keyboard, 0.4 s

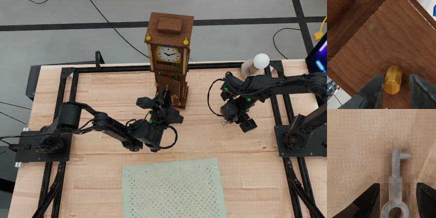R 236 981 393, -23 97 -11, -41 1 91, 25. L -22 807 431, 27 -10 96, 70 71 -12, 18. Camera 1009, -3 91 41, 100 4 0

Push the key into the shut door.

R> a2 f8 s1 x1 L> x1
